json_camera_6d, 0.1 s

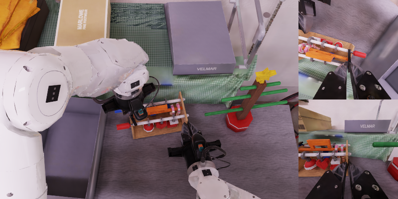R 110 81 987, -16 -68 72, 99 -15 8, 5. L -55 33 948, 0 44 90, -89 41 -20, 7. Camera 876, 0 -44 -90
{"right": {"position": [0.110, 0.081, 0.987], "rotation": [-0.052, -0.719, -0.693, 0.985, -0.150, 0.081], "gripper": 0.005}, "left": {"position": [-0.055, 0.033, 0.948], "rotation": [0.453, 0.803, -0.388, -0.891, 0.406, -0.201], "gripper": 0.007}}

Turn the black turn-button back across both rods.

{"right": {"position": [0.110, 0.080, 0.987], "rotation": [-0.052, -0.718, -0.694, 0.985, -0.150, 0.081], "gripper": 0.000}, "left": {"position": [-0.056, 0.034, 0.948], "rotation": [0.180, 0.885, -0.429, -0.984, 0.161, -0.081], "gripper": 0.000}}
